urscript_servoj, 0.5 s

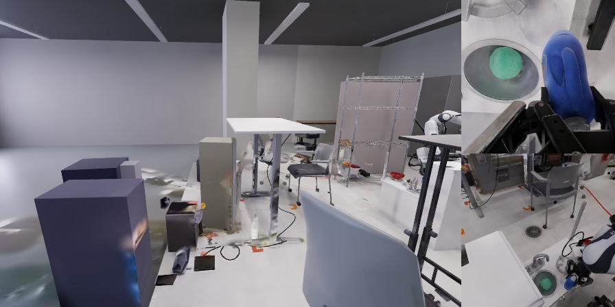R joints -20 68 20 -114 18 174 -126, 476 93 125, -5 38 -93, -99 -13 0, 44. Camera 2762 2234 971, -4 -97 -24, -100 5 0
servoj([-0.3420, 1.1909, 0.3570, -1.9888, 0.3188, 3.0308, -2.1982])
rq_move(128)

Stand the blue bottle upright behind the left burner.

servoj([-0.3518, 1.1840, 0.3635, -1.9976, 0.3177, 3.0316, -2.1968])
rq_move(244)
